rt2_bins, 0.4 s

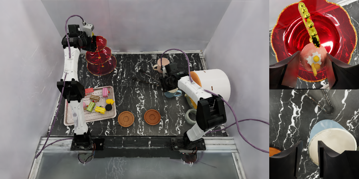R 336 -193 94, 42 16 -90, 33 -94 -1, 30. L 582 293 247, 74 -28 -61, -34 -94 1, 46. Camera -168 -4 953, 51 2 -86, 0 -100 -2

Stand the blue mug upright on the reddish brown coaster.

0 128 128 128 128 128 128 255 129 128 126 128 131 128 91
